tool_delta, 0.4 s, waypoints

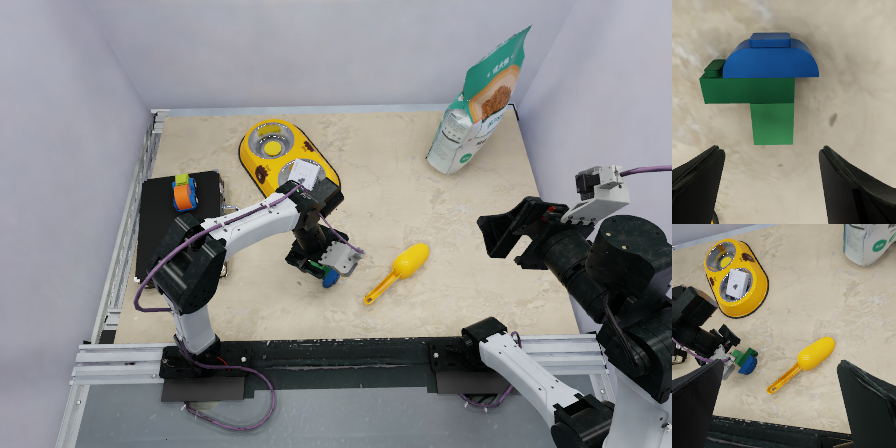R 258 551 289, -24 35 91, 93 35 11, 85. L -62 916 386, 25 96 -16, -54 0 -84, 68. Camera 979, -1 89 46, 100 1 0

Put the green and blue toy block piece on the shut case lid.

R500500500500500500500 L496501537499501499500
